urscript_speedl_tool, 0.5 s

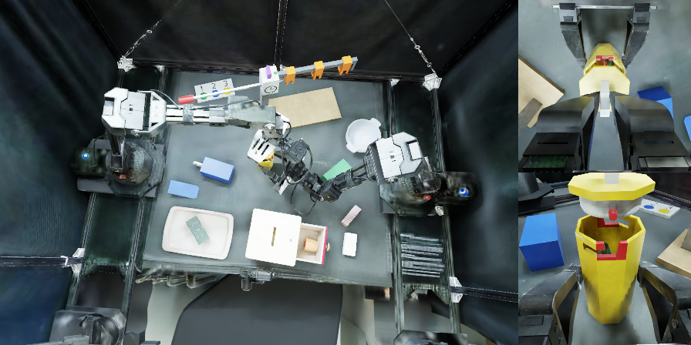R 25 987 324, -83 12 55, 55 -2 83, 52. L 22 884 326, 0 100 0, -55 0 -84, 7. Camera 1054, 0 96 27, 100 0 0

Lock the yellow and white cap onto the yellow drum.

speedl(in_tool([0.000, 0.000, 0.000, 0.00, 0.00, 0.00]), a=5) # right
rq_move(211) # right
speedl(in_tool([0.003, 0.000, 0.031, 0.00, 0.00, 0.00]), a=5) # left
rq_move(255) # left
